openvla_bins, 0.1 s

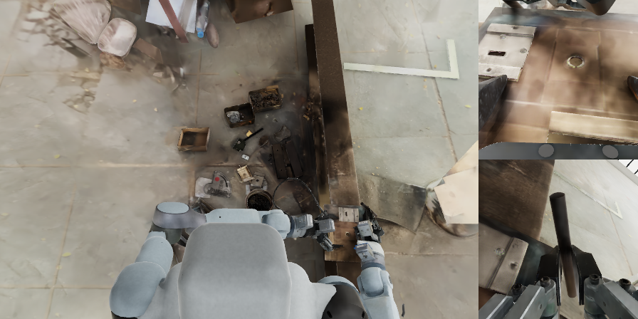R 483 192 1327, 20 -67 72, 81 -30 -50, 12. L 381 270 1319, 88 17 45, 5 90 -43, 101. Camera 1315, -1 -43 -90

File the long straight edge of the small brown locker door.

128 126 129 128 128 128 0 128 128 128 128 128 128 255
